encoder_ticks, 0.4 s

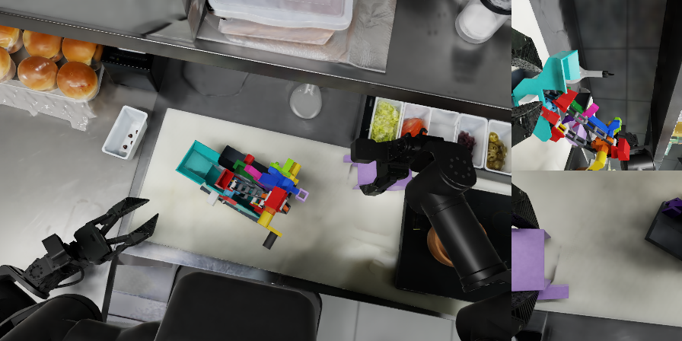R joints -42 -43 56 -83 14 17 72, 461 -220 52, -4 26 -96, 98 18 1, 67. L joints 63 55 0 -104 34 -49 -18, 234 251 180, 74 -66 -14, -66 -75 4, 37. Camera 153 -9 1110, 23 6 -97, 23 -97 0
1569,1561,2688,1108,2206,2238,2870,67,2763,2669,2051,860,2437,1492,1840,37

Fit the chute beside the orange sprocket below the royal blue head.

1563,1544,2681,1069,2200,2263,2889,53,2763,2669,2051,860,2437,1492,1840,38
